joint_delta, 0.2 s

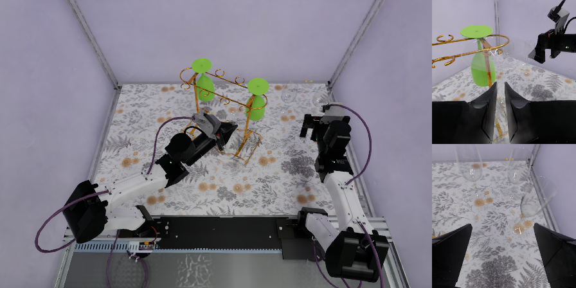R joints -6 54 36 4 4 -5, 339 -356 221, 96 -17 -24, -15 -98 11, 90. L joints -51 71 45 39 0 -1, 267 -29 314, 62 -76 21, -78 -63 -1, 10. Camera -169 19 940, 50 1 -86, 1 -100 -1

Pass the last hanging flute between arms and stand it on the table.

R578432497467554433501 L493428447472508450490
